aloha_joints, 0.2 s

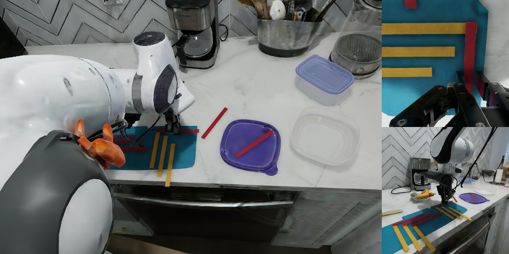R joints -9 -8 16 -142 3 135 85, 457 60 19, 0 0 -100, 98 18 0, 21. Camera 27 -191 702, 53 25 -81, 26 -96 -12
[-0.150, -0.145, 0.279, -2.482, 0.052, 2.358, 1.476, 0.24]

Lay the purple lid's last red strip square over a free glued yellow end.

[-0.166, -0.194, 0.230, -2.403, 0.053, 2.227, 1.378, 0.30]
